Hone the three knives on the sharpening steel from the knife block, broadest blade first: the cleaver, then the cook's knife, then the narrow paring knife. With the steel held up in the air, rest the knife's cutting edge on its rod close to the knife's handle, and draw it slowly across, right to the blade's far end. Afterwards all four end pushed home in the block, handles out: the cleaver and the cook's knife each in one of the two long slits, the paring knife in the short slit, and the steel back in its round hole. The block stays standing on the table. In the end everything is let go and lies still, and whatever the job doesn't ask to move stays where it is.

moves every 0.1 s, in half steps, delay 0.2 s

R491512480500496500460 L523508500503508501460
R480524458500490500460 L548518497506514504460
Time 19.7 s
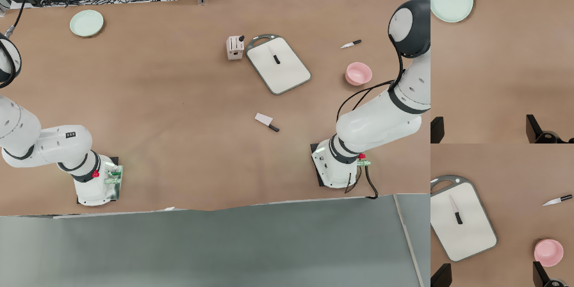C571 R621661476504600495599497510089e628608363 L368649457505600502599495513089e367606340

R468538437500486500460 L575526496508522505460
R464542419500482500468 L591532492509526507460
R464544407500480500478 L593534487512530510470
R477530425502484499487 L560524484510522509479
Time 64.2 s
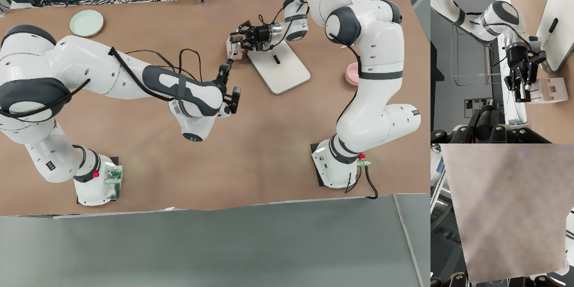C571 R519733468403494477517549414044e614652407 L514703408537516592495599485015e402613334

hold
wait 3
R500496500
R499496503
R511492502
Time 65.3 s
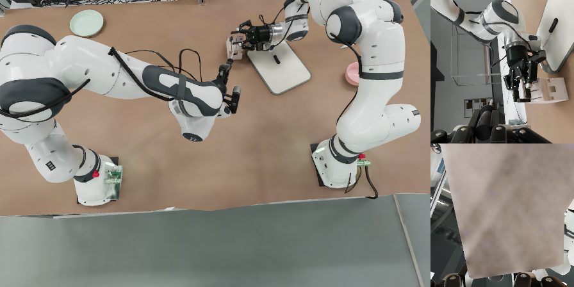C571 R521732469403494478516549414045e616650407 L514703408537516592495599485015e402613334

R606488497537478497500
R586494496533480496500
R582498502535478496500
R582502502537474497500
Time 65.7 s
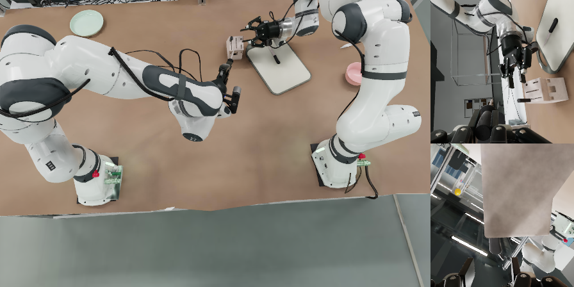C571 R535730469404498472521561423045e620648407 L514703408537516592495599485015e402613334

R568506500533476496500
R577508506535474498500
R586512507539474496500
R573516507533476496500
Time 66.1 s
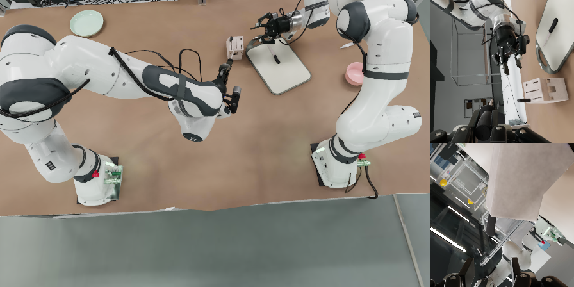C571 R545728470407504465527572436045e623648407 L514703408537516592495599485015e402613334

R581518511535474498500
R588520513537472497500
R574522511531474497500
R582524515533472496500
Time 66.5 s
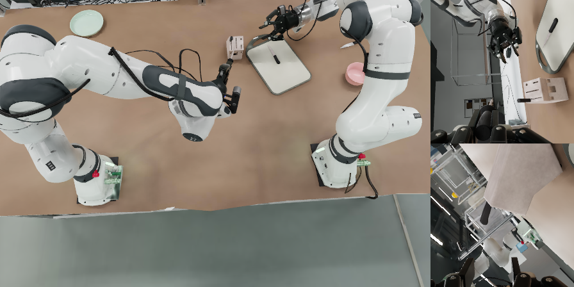C571 R556728470410512457534581452045e626648407 L514703408537516592495599485015e402613334

R588528514537470497500
R577528512531472497500
R585528516533472496500
R589530516535470498500
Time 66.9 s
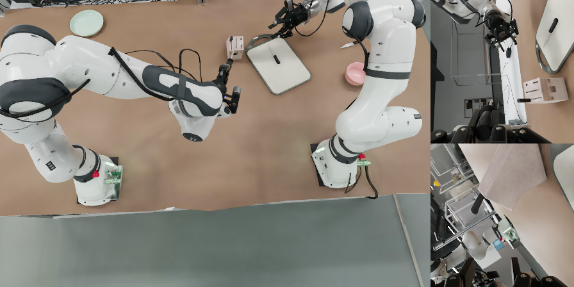C571 R567728471415521452539587470045e629649408 L514703408537516592495599485015e402613334

R578530514531472497500
R585530516533470496500
R592530517535468496500
R580530515530472495500
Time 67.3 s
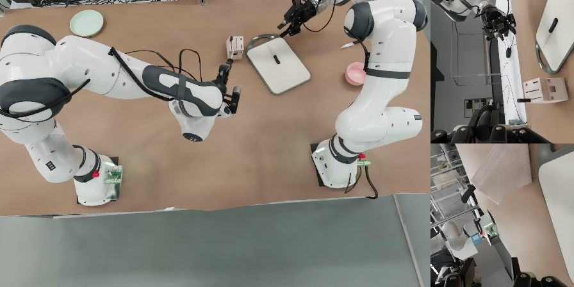C571 R578730473420530447541590488045e632651409 L514703408537516592494599485015e402613334

R586528520532470495500
R592530519535468496500
R581528517528472496500
R587530517530470495500
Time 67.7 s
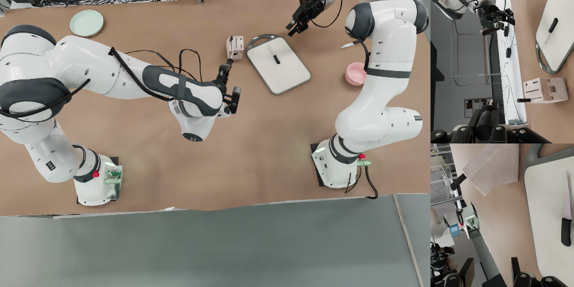C571 R589731474427540445543590508045e634652410 L514703408537516592494599485015e402613334

R594530519533468496500
R583530516528472496500
R588528519530470495500
R594530519534468494500
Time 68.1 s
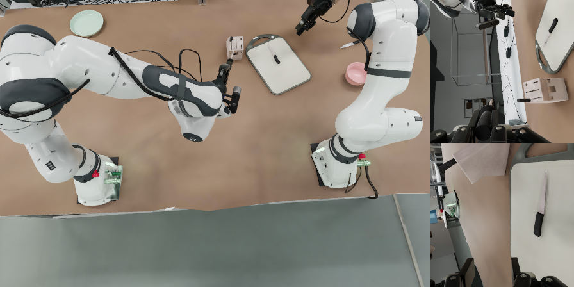C571 R601733476434549444542587527045e636653410 L514703408537516592494599485015e402613334

R581528517530470493500
R587528521531470493500
R591530526534468494500
R579526524530472493500
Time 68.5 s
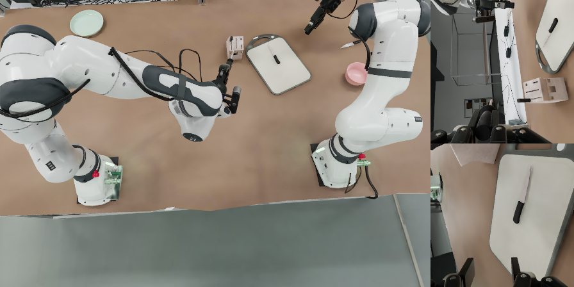C571 R612735477441558444538582543045e637653410 L514703408537516592494599485015e402613334

R586524526531470493500
R593524528536468493500
R581522523531472493500
R587518523531472493500
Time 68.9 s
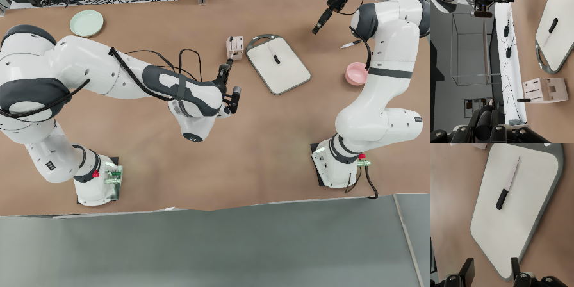C571 R623738480449567446533573560045e639653409 L514703408537516592494599485015e402613334

R592520519534470494500
R580518515530472493500
R584518514530470493500
R590518512531468493500
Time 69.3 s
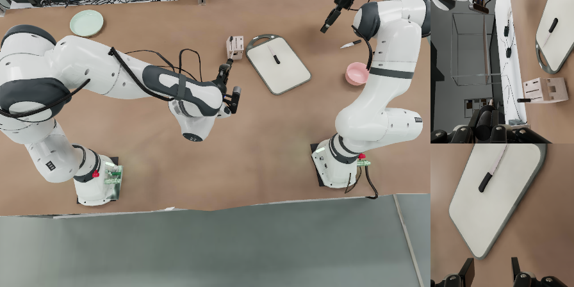C571 R635740483457576451526562574045e640651408 L514703408537516592494599485015e402613334

R576516510528470494500
R583518510528468494500
R588518513531466493500
R577516512528470494500
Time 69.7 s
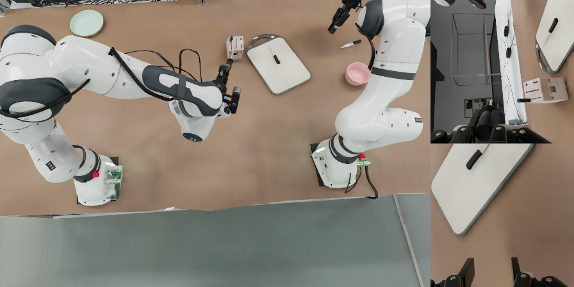C571 R645743485464583457517551584045e641647406 L514703408537516592494599485015e402613334

R583516510528468494500
R587518511530466493500
R576516510525470493500
R581518511528468494500
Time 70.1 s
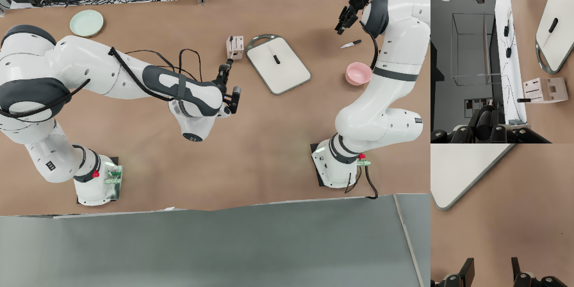C571 R657745487471589465506538592045e642643404 L514703408537516592494599485015e402613334

R586518513530464493500
R574516511525468493500
R580518509525466493500
R581520513527464492500
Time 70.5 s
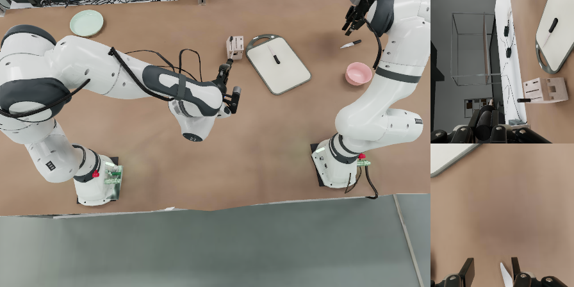C571 R668748489477594474494525597045e644641402 L514703408537516592494599485015e402613334

R571518512523468494500
R566520512523470492500
R557520511521470492500
R551520511519472493500
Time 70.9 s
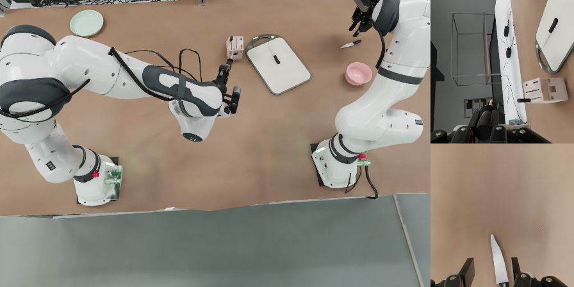C571 R678752491482597483481514597045e646639400 L514703408537516592494599485015e402613334

R544518509517474494500
R533512509513480495500
R527510509511482496500
R521508510509484497500
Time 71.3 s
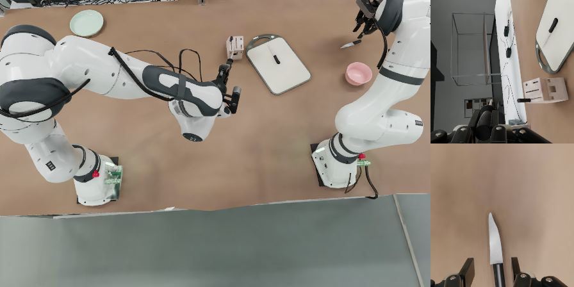C571 R685755492486598489472506596045e647638400 L514703408537516592494599485015e402613334

R519510510509484497500
R518510508509484497500
R518512508509484497500
R518510508509486497500
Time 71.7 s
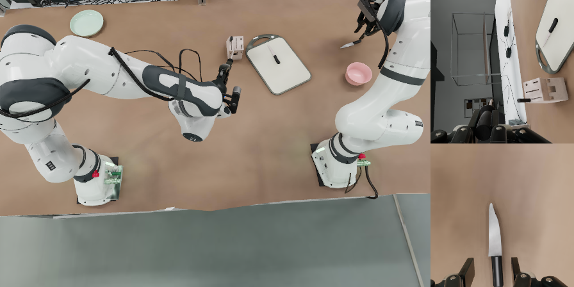C571 R688757492487599492468503595045e648638399 L514703408537516592494599485015e402613334

R514506508508488497500
R509500507504490499500
R505498507504492499500
R505496509504492499500
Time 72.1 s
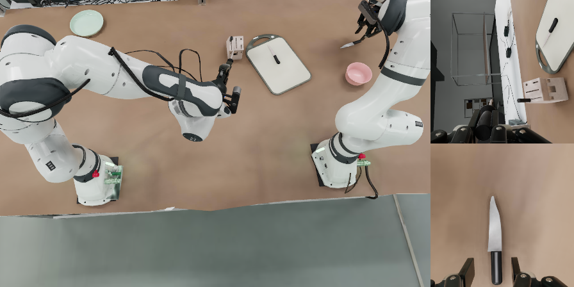C571 R689759492488599494465501594045e649638399 L514703408537516592494599485015e402613334

R505496509503494497500
R505496507501494497500
R504498505
R504498505
